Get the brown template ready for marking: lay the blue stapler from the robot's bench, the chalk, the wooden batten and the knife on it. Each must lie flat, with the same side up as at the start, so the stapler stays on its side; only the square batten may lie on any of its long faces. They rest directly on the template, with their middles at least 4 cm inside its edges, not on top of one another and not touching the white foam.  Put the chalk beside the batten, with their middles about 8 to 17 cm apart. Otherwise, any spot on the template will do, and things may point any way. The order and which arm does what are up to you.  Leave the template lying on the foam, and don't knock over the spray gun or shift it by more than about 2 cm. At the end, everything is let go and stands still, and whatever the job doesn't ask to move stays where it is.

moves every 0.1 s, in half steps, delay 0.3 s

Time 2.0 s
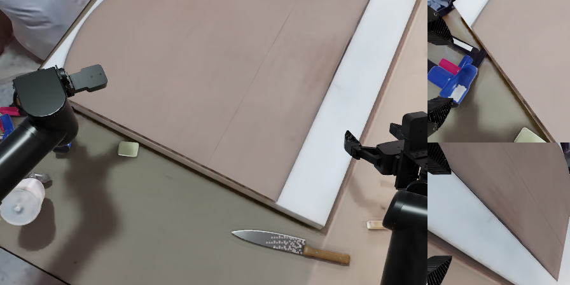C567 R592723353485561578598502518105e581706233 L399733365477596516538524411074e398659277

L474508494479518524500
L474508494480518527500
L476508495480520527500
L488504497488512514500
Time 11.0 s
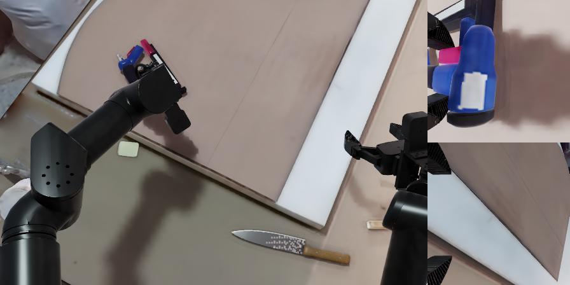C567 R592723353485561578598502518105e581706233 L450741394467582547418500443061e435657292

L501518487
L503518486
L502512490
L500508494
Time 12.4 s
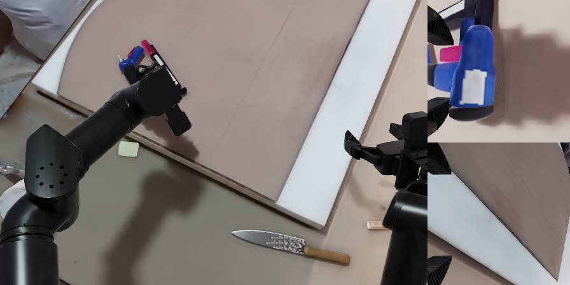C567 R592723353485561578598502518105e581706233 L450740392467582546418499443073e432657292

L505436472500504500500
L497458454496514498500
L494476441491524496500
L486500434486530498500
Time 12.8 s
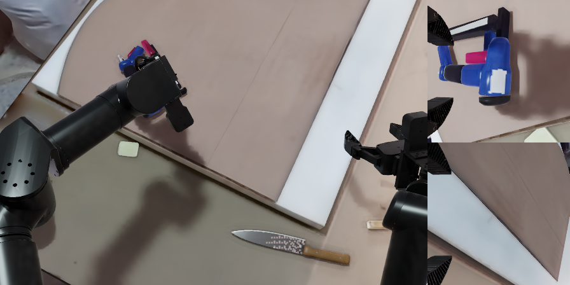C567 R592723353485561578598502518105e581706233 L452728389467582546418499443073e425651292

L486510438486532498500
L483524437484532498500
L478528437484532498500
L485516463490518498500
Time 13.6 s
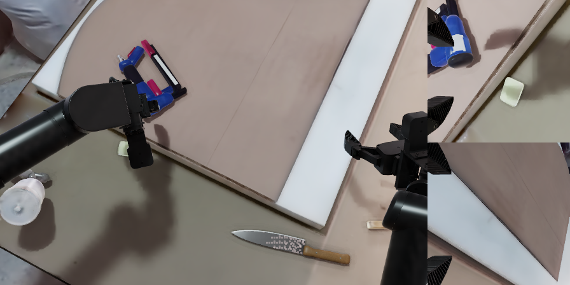C567 R592723353485561578598502518105e581706233 L449728365487591539403496477070e401645282

L481542468489522495500
L472544469490518498500e487516488
L477540478494514500500e492518493
L486534486494510498500
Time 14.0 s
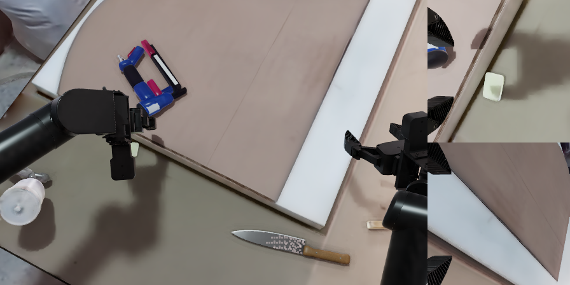C567 R592723353485561578598502518105e581706233 L446735358496594533400497494070e398645280

L488528493496506498500
L487524495498506499500
L492520493497506501500
L492516494497504501500
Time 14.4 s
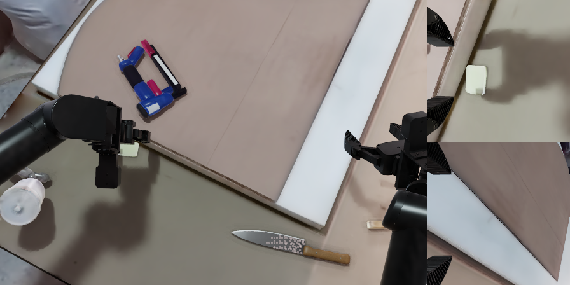C567 R592723353485561578598502518105e581706233 L443743353500596529400499504070e397647279

L493516495498504499500
L493516495
L493516495498504499500
L493512495
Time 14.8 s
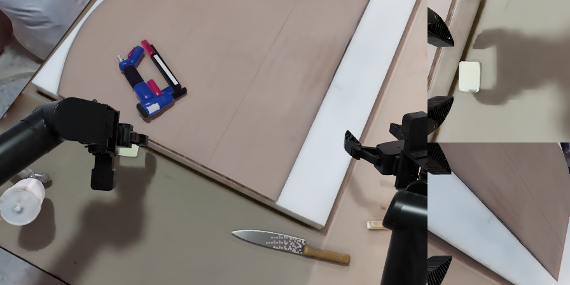C567 R592723353485561578598502518105e581706233 L441746352502596527400500508070e397648279

L494506498
hold
hold
hold
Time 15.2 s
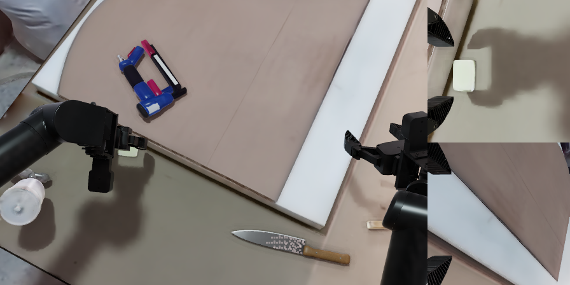C567 R592723353485561578598502518105e581706233 L441749352503596526401500510070e397649279

L491522505499502502507
L485540509497506501507
L491548507497504501506
L494544508
L500534504
L499524502
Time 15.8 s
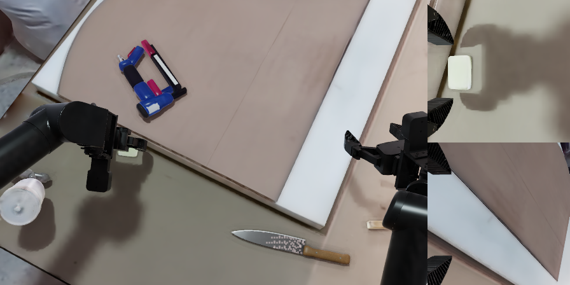C567 R592723353485561578598502518105e581706233 L439754353504597526401500513075e399650280

L501512503500500500464
L501504503500500500464
L501500503500500500471
L501502498500500500488
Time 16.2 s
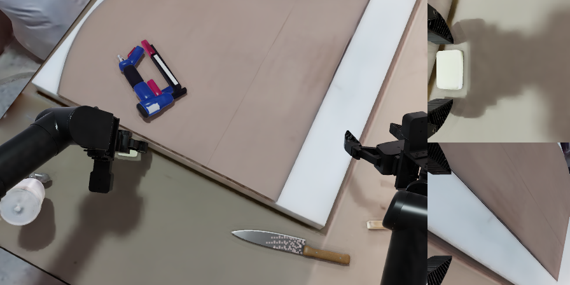C567 R592723353485561578598502518105e581706233 L438760354503597525401500513073e401653281

L501502498500500500488
L501504498500500500488
L499482497
L499460497
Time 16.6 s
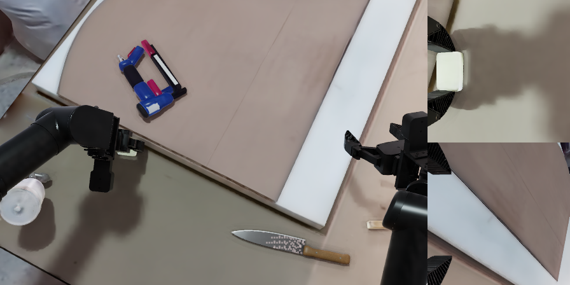C567 R592723353485561578598502518105e581706233 L439760354503597526401500512053e401653281

L500426504
L503402510
L504432512
L503472510
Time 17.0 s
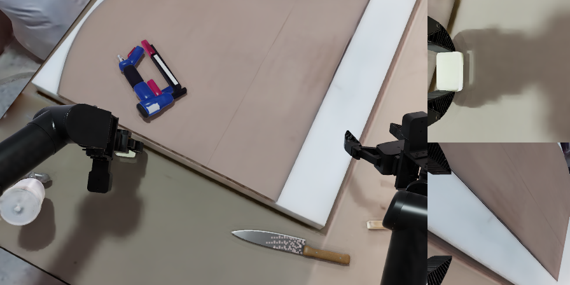C567 R592723353485561578598502518105e581706233 L438755353503597524401500512053e400651281

L501496503
L499496502
L499496502
L499496502
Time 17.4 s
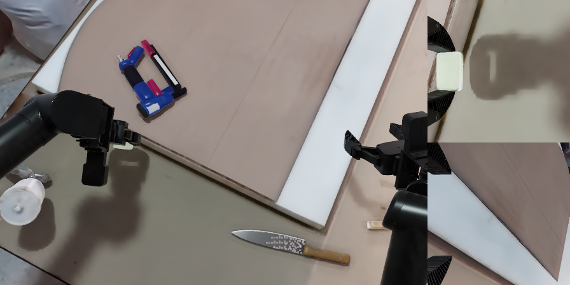C567 R592723353485561578598502518105e581706233 L439745354503597525401500512053e398647280

L499496502
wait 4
L523486501
L547472502500502500490
L568470504
L569476505502504501490
L570482503500504500490
L572484504501504498490
L569488505502504501490
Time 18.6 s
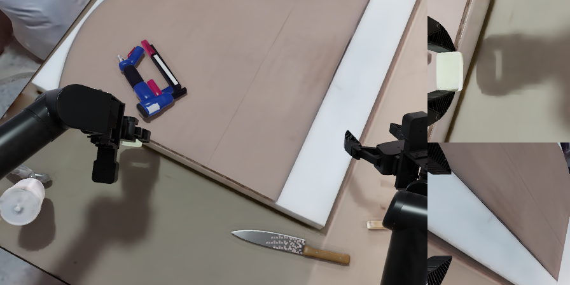C567 R592723353485561578598502518105e581706233 L447741354503597525401500513053e401646282

L570492503
L572494504501504498490
L569496505
L568500502
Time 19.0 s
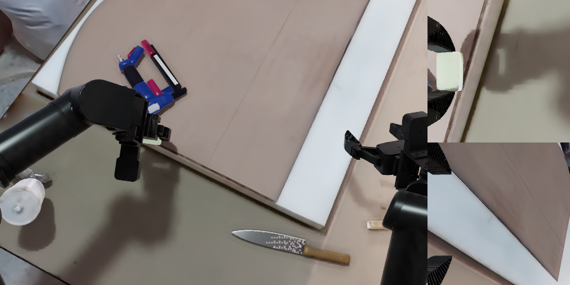C567 R592723353485561578598502518105e581706233 L461738354503597526401499515053e407645286

L571502501500502500490
L569506500500504500490
L569508500
L568512502500502500490
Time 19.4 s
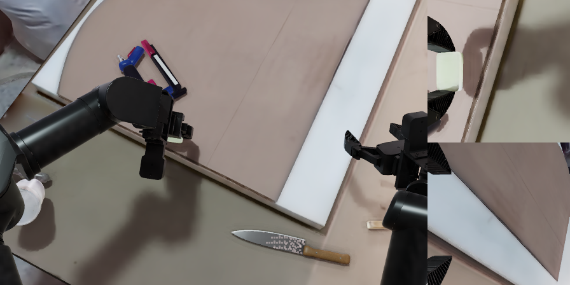C567 R592723353485561578598502518105e581706233 L475737355504597526401500517053e416646290

L562514502
L541510500498502499490
L530514500
L527518502e528522501
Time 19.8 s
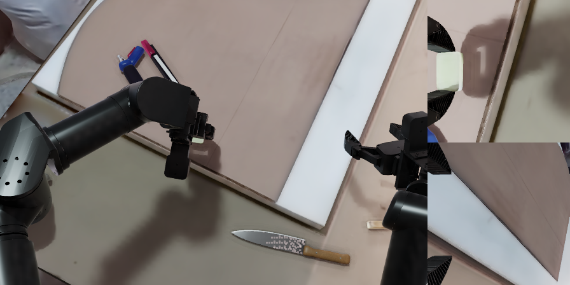C567 R592723353485561578598502518105e581706233 L488738355505596526402500519053e426648292

L529520499e528522501
L523518496
L518512499
L509514499
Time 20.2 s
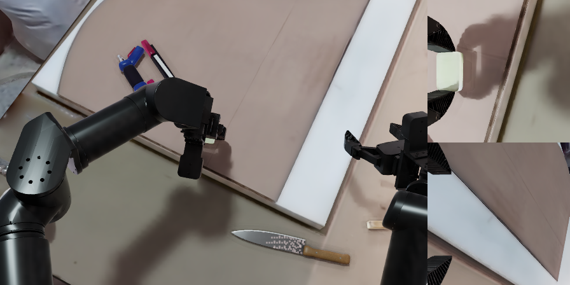C567 R592723353485561578598502518105e581706233 L494740356505597525402500520053e432650293

L503516499
L501518498
L503514499
L503512499
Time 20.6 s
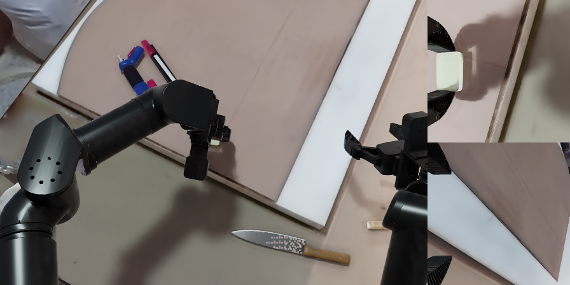C567 R592723353485561578598502518105e581706233 L497743356505597525402500520053e435652293

L503512499
L503510499502502501525
L503508499500502500525
L503504497500500500521
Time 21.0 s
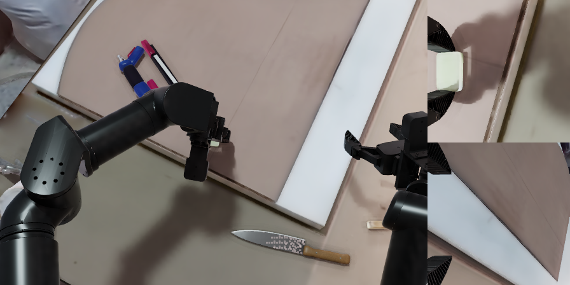C567 R592723353485561578598502518105e581706233 L497744356505597525402500520053e435653293

L501504498499500502508
L503504497
L503504499
hold
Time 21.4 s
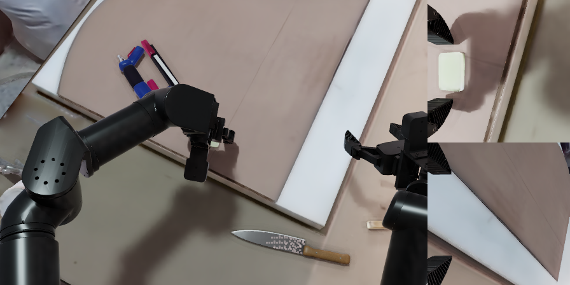C567 R592723353485561578598502518105e581706233 L497745356505597526402500520076e436653293

hold
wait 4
R509506484496488494460 L497472497
R516510466490478487460 L494446493
R523514464489474480460 L481432499
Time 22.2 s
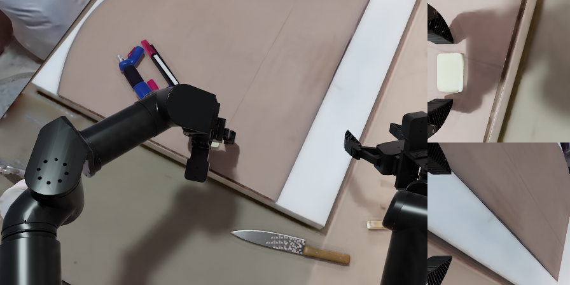C567 R592723353485561578598502518105e582706232 L497746356505597525402499520077e436653293

R516514472487470479460 L468434500
R514518471486470481473 L450448501
R518516471487470479483 L441458502
R518518466487470479493 L435468499
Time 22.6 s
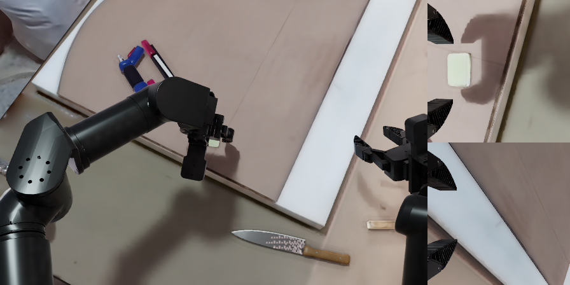C567 R595724348478567571594495534064e592702229 L495737354504597525402499520077e431649293

R520522463484470481500 L435470499502498501500
R521524459484470481500 L434474499
R526524459484470481500 L432476498
R529528451484470481500 L431478500
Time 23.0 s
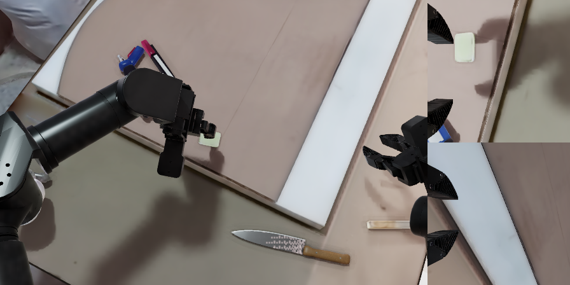C567 R598727342474576559583486554043e605693226 L483730353504597525402499520077e420645291

R531530446484470481500 L430478502502498501500
R532532442484470481500 L431478500
R533532440484470481500 L433480501
R533532440484472481500 L431480500502498501500e460500477
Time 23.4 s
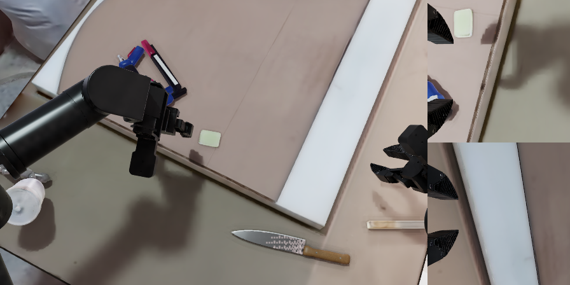C567 R602731333473585545566483573043e614685222 L469726352504597525402499520077e410643287

R534532443482472480500 L431480500e460500475
R531530446482470482500 L432480498
R529526449484472481500 L432480498502498501500
R529522456485472479500 L435474501
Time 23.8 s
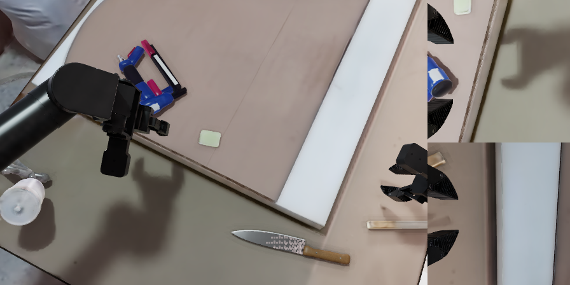C567 R608737322477593530546484587043e620677218 L455722352503597526402498519077e401641283

R524522456484470481500 L441474502
R514512476491484490500 L464482503
R518510477490484487500 L485490505
R519514469487476484500 L499496502
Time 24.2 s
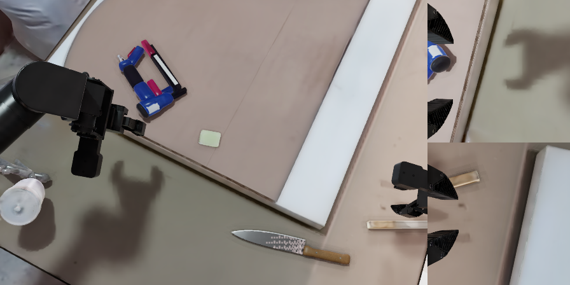C567 R614742312485598515525489596043e623671217 L442719351502597526402497519077e395640278

R514512477491484490500 L499496502
R512508481494490493500 L499496502
R514508482496492494500 L499496502
R515510480496492494500 L497496503
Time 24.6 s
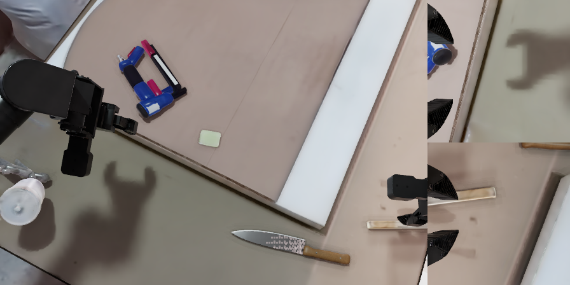C567 R617745306493600506510495599043e624669217 L439718351502597526402497518077e393639277

R512510481496494494500
R509508484498494495500
R505508487497494497500
R508508486497494497500
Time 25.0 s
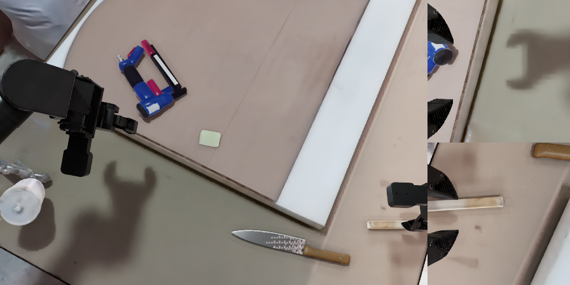C567 R619746303497600503504498600043e625667216 L439717351502596526402497518077e393639277

R510506487497496497500
R506504490
R502502494
hold
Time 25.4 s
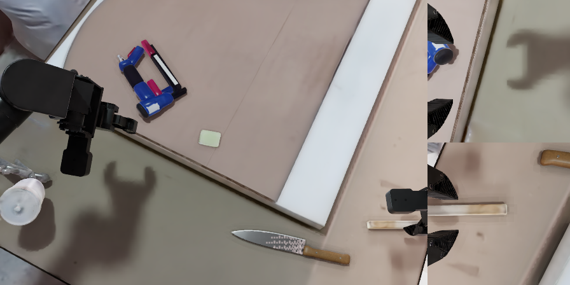C567 R620748300499600501500499600043e625666216 L439717351502596526402497518077e393639277

hold
hold
hold
R494520498
